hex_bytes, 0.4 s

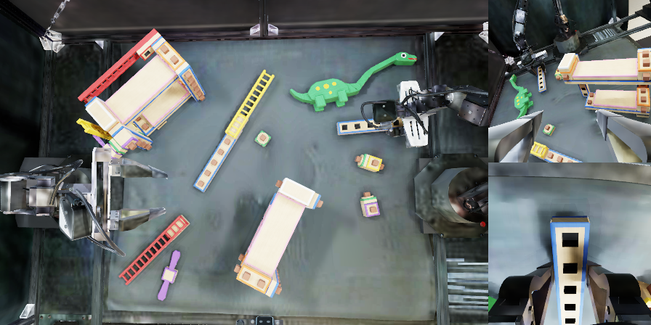R 320 847 184, -26 97 -3, 8 -1 -100, 30. L -178 565 6, 92 39 0, -13 31 -94, 54. Camera 862, -6 99 10, 100 6 0

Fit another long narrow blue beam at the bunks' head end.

7A57F77177F18007F8FFF8008008008008008001C7
